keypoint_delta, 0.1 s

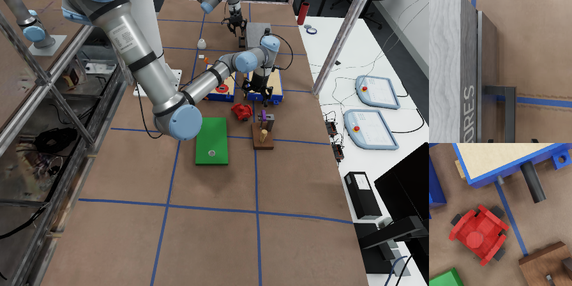R 211 821 851, -5 100 -3, 90 3 -43, 88. L 181 870 1559, 24 97 -1, -97 24 4, 42. Camera 986, 1 82 58, 100 -1 0

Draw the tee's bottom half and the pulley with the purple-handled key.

R516495469532504536479497465 L500500500505499500496501500
